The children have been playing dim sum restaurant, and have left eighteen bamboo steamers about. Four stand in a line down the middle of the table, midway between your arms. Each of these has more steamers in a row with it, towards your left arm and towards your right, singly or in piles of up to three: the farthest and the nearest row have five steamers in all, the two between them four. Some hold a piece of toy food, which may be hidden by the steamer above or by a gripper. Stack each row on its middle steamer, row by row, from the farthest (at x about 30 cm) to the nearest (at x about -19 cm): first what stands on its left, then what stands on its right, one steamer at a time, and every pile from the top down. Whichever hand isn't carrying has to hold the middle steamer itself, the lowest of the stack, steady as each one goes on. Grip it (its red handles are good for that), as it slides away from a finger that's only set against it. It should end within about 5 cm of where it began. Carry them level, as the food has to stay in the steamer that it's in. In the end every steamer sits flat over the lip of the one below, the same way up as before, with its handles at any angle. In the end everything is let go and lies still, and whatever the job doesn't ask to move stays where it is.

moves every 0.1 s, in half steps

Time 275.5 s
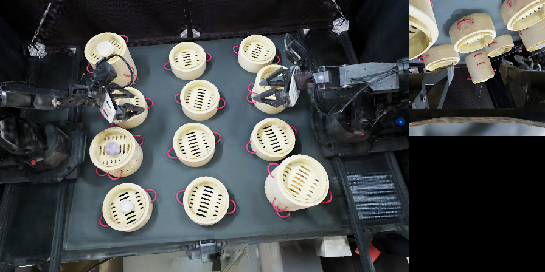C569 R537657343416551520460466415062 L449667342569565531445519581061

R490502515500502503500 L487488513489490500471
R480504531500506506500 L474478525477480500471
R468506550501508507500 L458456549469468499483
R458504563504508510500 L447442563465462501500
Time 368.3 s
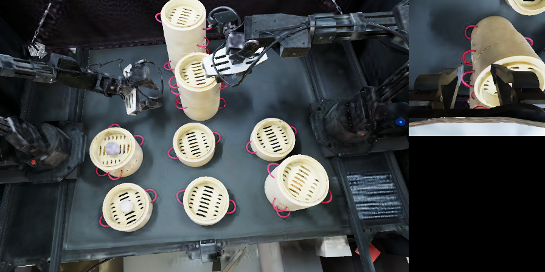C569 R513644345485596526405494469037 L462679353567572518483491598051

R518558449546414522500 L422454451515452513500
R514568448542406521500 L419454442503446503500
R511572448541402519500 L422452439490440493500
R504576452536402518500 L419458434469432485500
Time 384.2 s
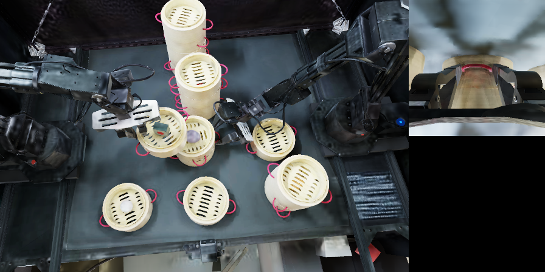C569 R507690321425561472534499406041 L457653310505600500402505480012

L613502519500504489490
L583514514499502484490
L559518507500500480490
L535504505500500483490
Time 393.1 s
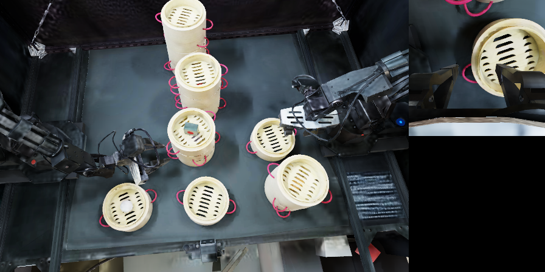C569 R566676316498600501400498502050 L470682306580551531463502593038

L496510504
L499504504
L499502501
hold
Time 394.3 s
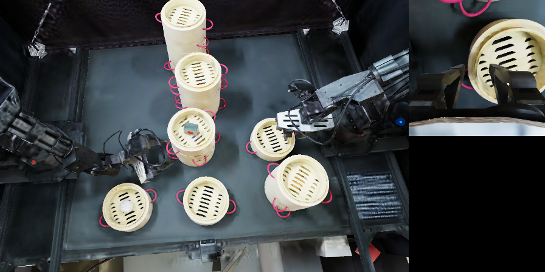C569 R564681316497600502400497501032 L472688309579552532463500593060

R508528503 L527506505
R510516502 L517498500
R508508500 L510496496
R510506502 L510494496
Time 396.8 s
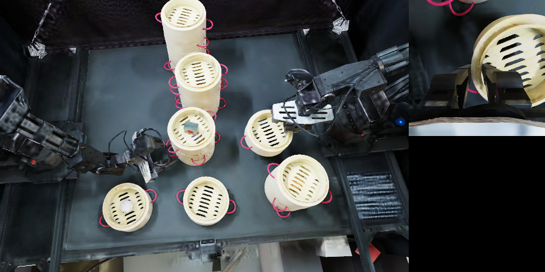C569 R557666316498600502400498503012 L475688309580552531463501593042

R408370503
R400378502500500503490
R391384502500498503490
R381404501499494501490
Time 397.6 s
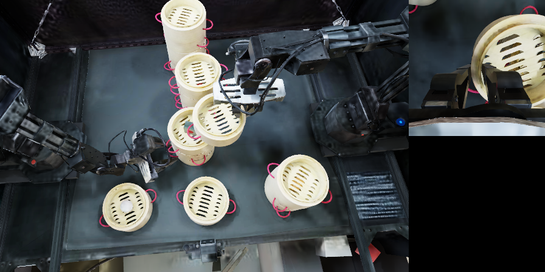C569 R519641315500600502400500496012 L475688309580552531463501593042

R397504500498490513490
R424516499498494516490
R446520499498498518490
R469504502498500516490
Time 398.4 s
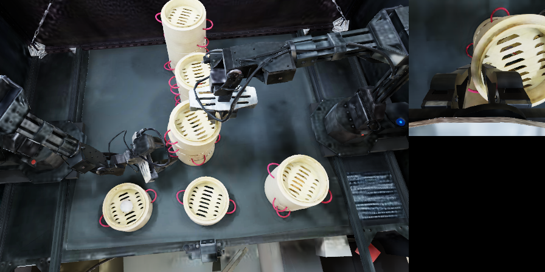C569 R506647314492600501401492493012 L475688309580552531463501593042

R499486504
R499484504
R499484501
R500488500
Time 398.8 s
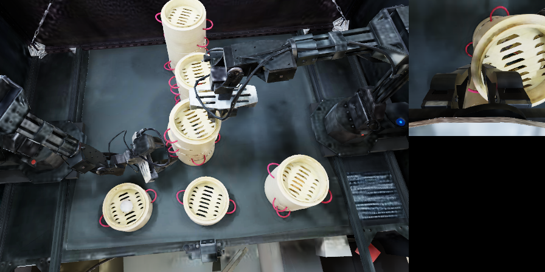C569 R506646315492600501401492493012 L475688309580552531463501593042

R500490500
R500494500
hold
hold
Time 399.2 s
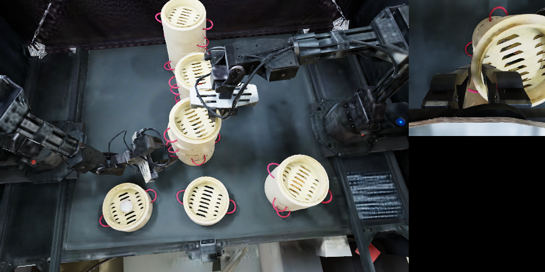C569 R507646315491600501401491493012 L475688309580552531463501593042

hold
R496502507500500497490
R490506513
R490510510
R491516503501502496490
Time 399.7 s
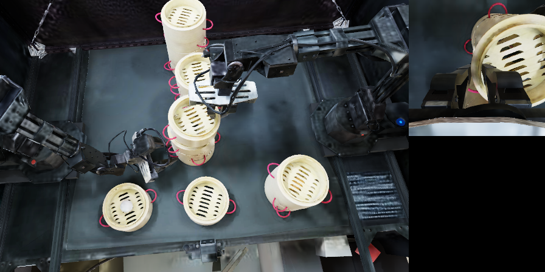C569 R506645317491600501401491493012 L475688309580552531463501593042

R492518497500500494490
R492520497502500493490
R492520497500500492490
R492518497500500492490
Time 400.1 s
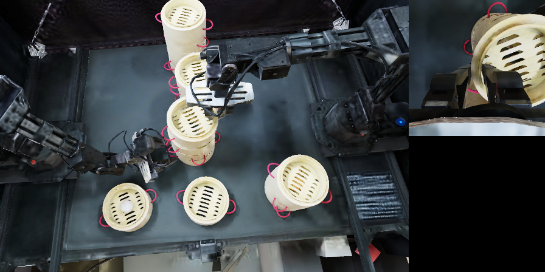C569 R505647317493600501400493493012 L475688309580552531463501593041

R492516497502502490490
R492514497502500490490
R492514497502500490490
R493512498502500490490
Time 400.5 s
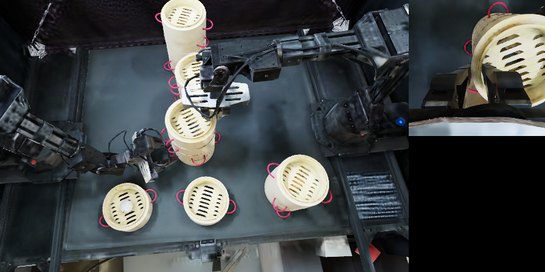C569 R503648317497600501400497493012 L475688309580552531463501593041

R494512497500500492490
R497510497
R497510497
R499510499
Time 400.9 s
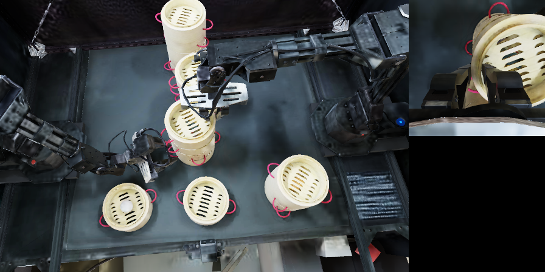C569 R503648317499600501400499493012 L475688309580552531463501593041

R497508497
R499506499
R499506499
hold
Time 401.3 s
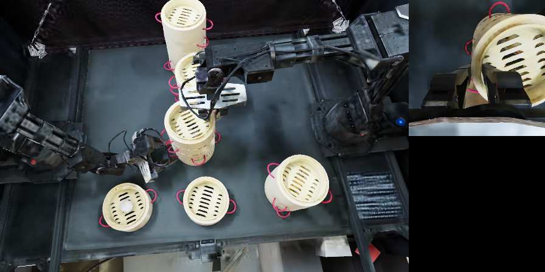C569 R503649316500600501400500493012 L475688309580552531463501593041

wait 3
R501500499501500499520
R500498500500500500520
R501500499500500500515
hold
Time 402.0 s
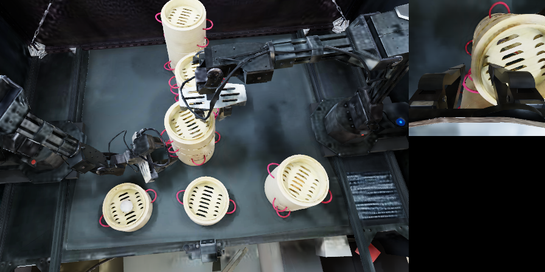C569 R503649316500600501400501493031 L475688309580552531463501593041

hold
hold
R500484500501500501507 L500498500500500500514
R501472499500500500507 L499498501500500500509
R500452500 L490490496500500500508
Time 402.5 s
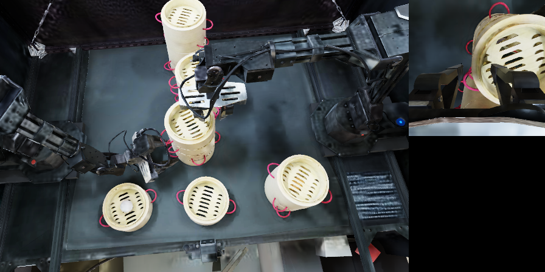C569 R503647316501600501400501493037 L475688309580552531463501593050

R500438500 L480484494
R505454479508488503500 L468476481487496501500
R511474459514476506500 L454474469472492502500
R517502428522458509500 L447474459466488502500
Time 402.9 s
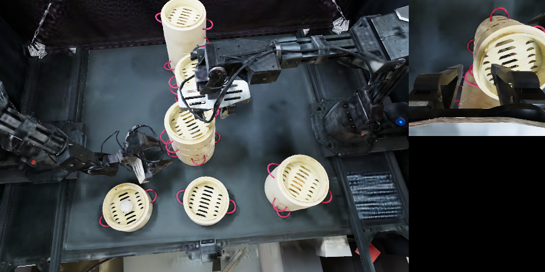C569 R504641314501600505401501488037 L471684307579554531459508591050

R521518413528444512500 L443474458466484502500
R527542399532432516500 L439476454467482504500
R527554396535424522500 L437476452469480502500
R529566392535418525500 L434476449469476505500
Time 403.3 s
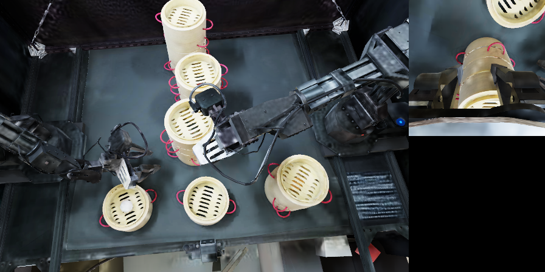C569 R509651293484596523416499446037 L461677299575560528447528580050

R532574392532414525500 L433478448469476508500
R530582396526414525500 L434478447464472512500
R529586400522416523500 L437478444460470513500
R526588414515430519500 L437480438457468519500
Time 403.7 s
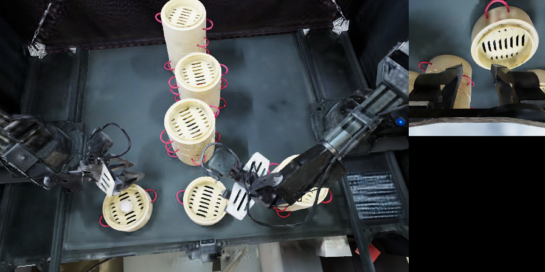C569 R515666274458588522453499412037 L450673290565571527431540561050

R524596427511440514500 L437484435457468525500
R521594452504460507500 L436490434456464532500
R518590466499476501500 L436494434454460536500
R510558487501490499500 L440502432455460540500
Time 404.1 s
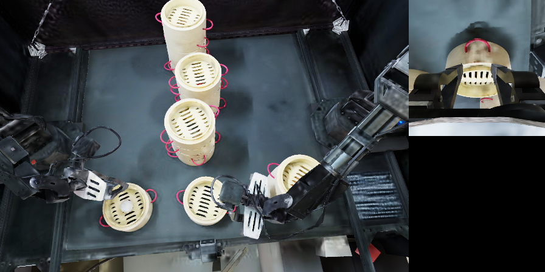C569 R518680265449585512474498403037 L439672280544588519412537530050

R507530502 L445506431457460542500
R506514503 L453514437462460542500
R507510504 L461518443465460542500
R506510506 L470520451473466535500
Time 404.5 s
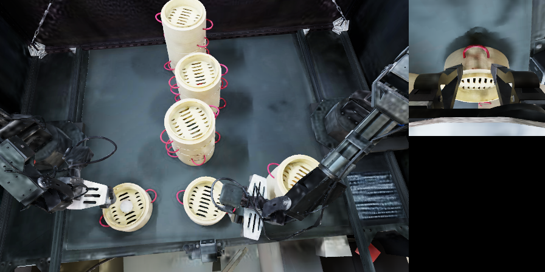C569 R519682265449585512475499403037 L430674270517598506402518500050

R506508506 L478520460478472529500
R504506504 L488514473487486518500
R504504501 L497508486494494508500
L502504493
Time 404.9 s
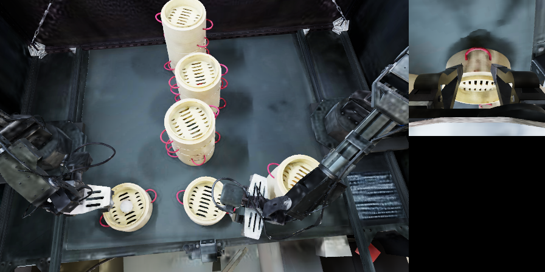C569 R519682265450586513475500403037 L428675266507600500401507490050

L503502497
L503502497
L503504497
L503502497
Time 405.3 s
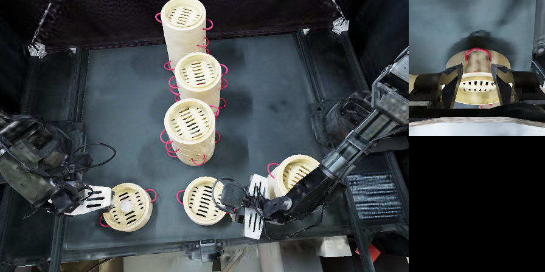C569 R519683265450586513475500403037 L428676266507600500401507490050

hold
hold
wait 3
R497504500499500499524 L501508499500500500482
R499510501499500499524 L500516500500500500482
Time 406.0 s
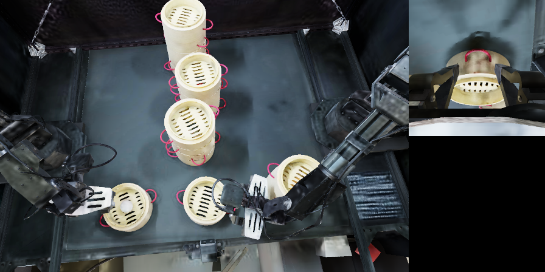C569 R519683265450586512476500403054 L429676266507600499401507490039

R494520503500500500513 L500528500500500500490
R490528507 L496540504
R486530508 L493544507
R481528510 L493540507
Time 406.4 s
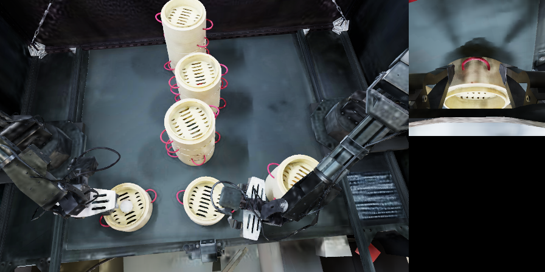C569 R519687265450586512477500403060 L429681265508600498401507490033

R483516511 L494526508
R489506508 L493514507
R491498506 L494508508
R493498504 L491508508
R493496504 L491508508
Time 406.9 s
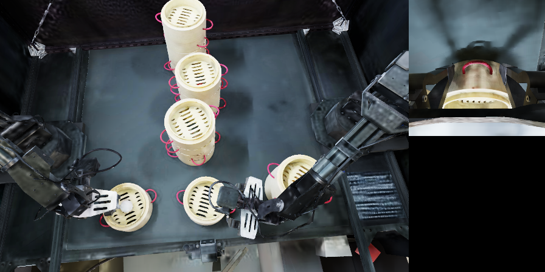C569 R518690265450586512477501403060 L429684265507600499401507490033

R493496504 L494506508
R493496504 L494504506
R496496501 L497502503
R496496499
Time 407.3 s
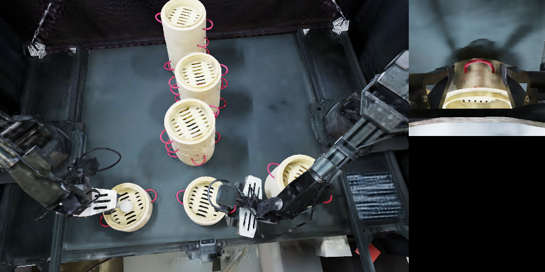C569 R517690266450586513476500403060 L429684266507600499401507490033

R496496499
R497498497
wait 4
R501500501500500500460 L499500501500500500467
R501500499500500500460 L499502501500500500467
R501502501500500500460 L500500500500500500481
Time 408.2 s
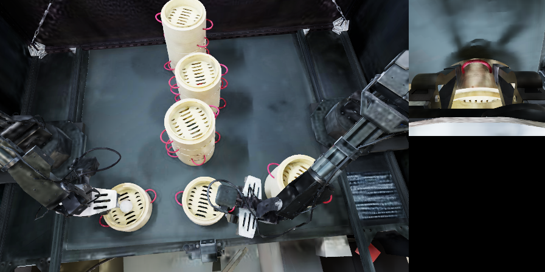C569 R517690266450586513476500403041 L428684266507600499401507490012

R501500501500500500460 L500498500500500500489
R501502501500500500460 L500498500500500500489
R501498499500500500460 L500498500500500500489
L500488500
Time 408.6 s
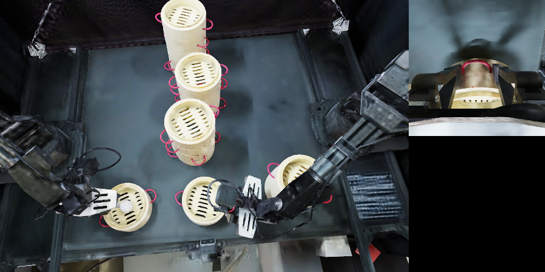C569 R517689266450586512476500403041 L428684266507600500401507490012

L500480500
L527458499499496499490
L558438497497492497490
L593422502497490497490
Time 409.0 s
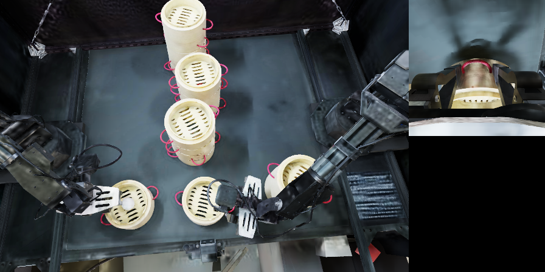C569 R517690266450586513475500403041 L433678267506600501401506487012

L613414505497490497490
L633422511497490497490
L643430512497492497490
L648448513499494496490
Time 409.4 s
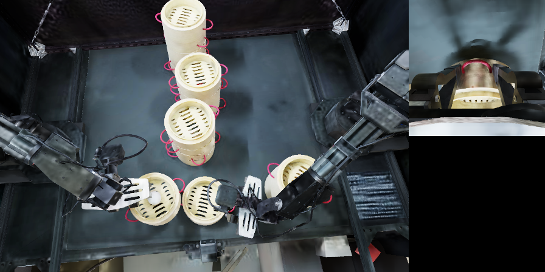C569 R517690266450586513475500403041 L455666269506600500402506482012

L648466513
L636490508497500494490
L626506506496500490490
L592516500495500486490
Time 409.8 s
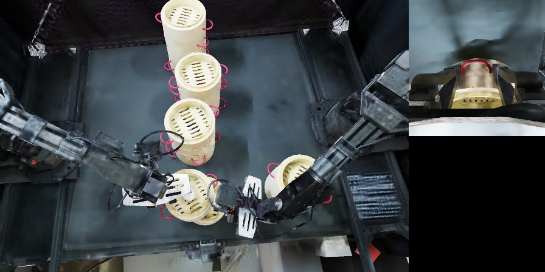C569 R517690266450586513475500403041 L476667271507600500402507480012

L562520493495502483490
L537508489496502487490
L521496493497502491490
L511490497
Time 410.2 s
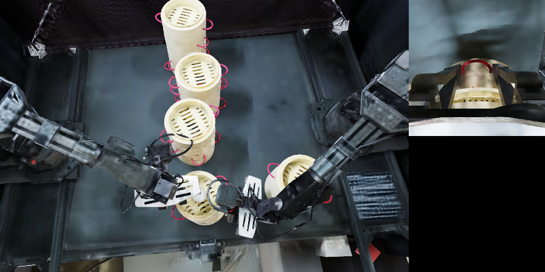C569 R517690266450586513475500403041 L481671270512599498403511480012

L511488497
L510488496
L509488497
L509488497
L507488496
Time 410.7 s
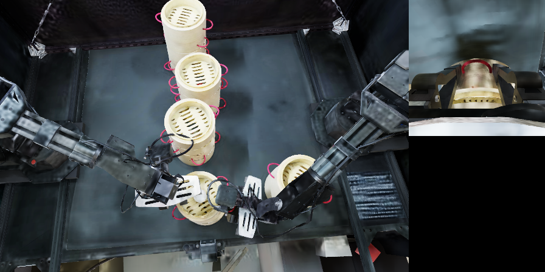C569 R517690266450586513475500403041 L482670270513599498403512481012

L507490499
L504494499
L501494499
L500494500
L501496499
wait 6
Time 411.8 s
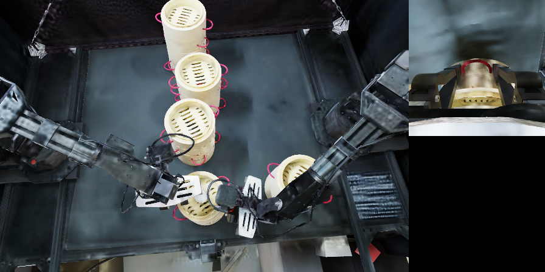C569 R517690266450586513475500403041 L483669270514599498403513481012

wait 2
L504506499500500503490
L510512499
L509520497501500507490
L506530500504500510490
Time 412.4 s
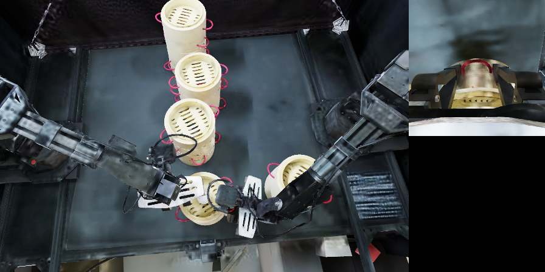C569 R517690266450586513475500403041 L484669269514599497403514481012

L504528501503498511490
L504526501504498513490
L501524501504500513490
L500522503504500513490
